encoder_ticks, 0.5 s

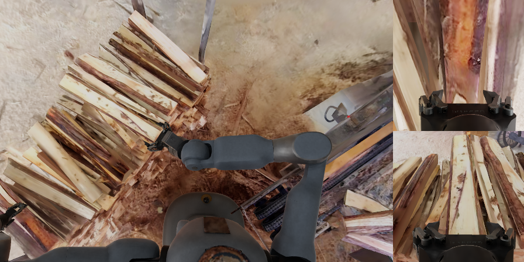R joints -145 -78 106 106 110 -20 34, 432 263 968, 38 67 -64, 87 -49 0, 87. L joints 68 28 51 -70 34 -27 -27, 75 833 846, 13 18 -98, -81 59 0, 76. Camera 220 59 1937, 23 1 -97, 4 -100 0
394,1159,3254,3251,3303,1825,2438,87,2827,2371,2633,1247,2431,1745,1742,76

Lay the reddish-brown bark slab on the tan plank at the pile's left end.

391,1154,3253,3244,3301,1827,2437,82,2827,2368,2633,1248,2430,1745,1743,42
